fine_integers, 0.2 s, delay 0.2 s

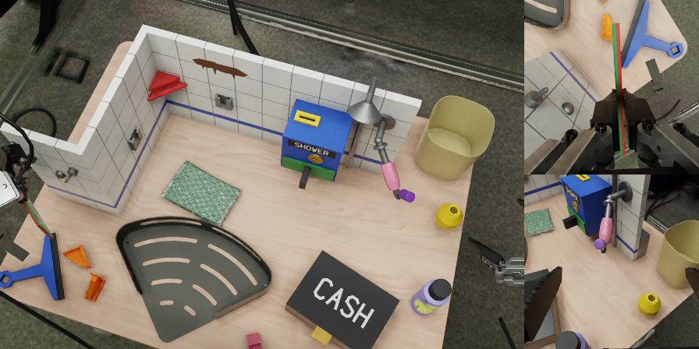R 454 -143 252, 50 71 -50, 82 -57 0, 100. L 279 538 205, 0 1 -100, -83 56 1, 5. Camera 83 78 994, 41 14 -90, 32 -95 0
45407,-14251,25181,-21070,-11055,-12242,10040,27923,53838,20513,-14775,27715,127,501

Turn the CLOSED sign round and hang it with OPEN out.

45397,-14250,25172,-21070,-11055,-12238,10040,26721,53393,20555,-7209,30549,-74,0
